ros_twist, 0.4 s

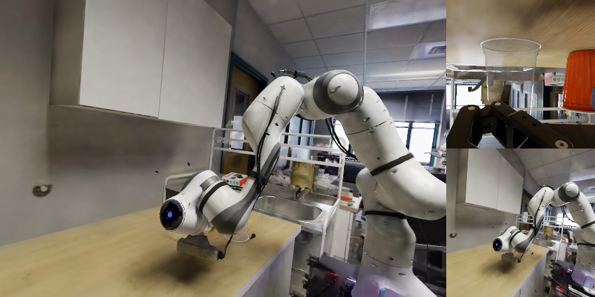R 506 94 72, 19 -91 -37, 98 20 0, 88. Camera 85 759 389, 54 -84 -5, -83 -55 9

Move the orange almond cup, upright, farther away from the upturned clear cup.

twist: {linear: {x: 0.116, y: 0.001, z: -0.014}, angular: {x: 0.07, y: 0.01, z: -0.11}}
gripper: {position: 0.088}
